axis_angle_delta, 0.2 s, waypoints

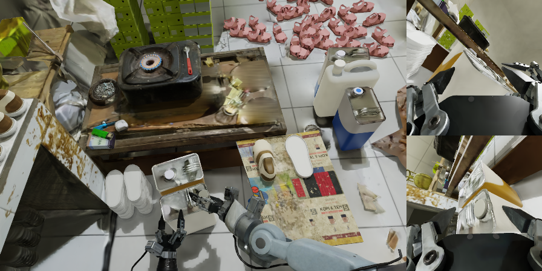R 492 93 251, 61 67 -42, 14 -61 -78, 101. L 443 188 239, 98 -5 17, -15 -71 68, 101. Camera 150 -8 1166, 53 8 -84, 1 -100 -9

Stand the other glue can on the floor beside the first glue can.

right position: -1.8 2.0 0.4; rotation: 0.45 0.27 0.85 4.2
left position: 0.0 -1.9 0.5; rotation: -0.17 -0.61 -0.77 1.7
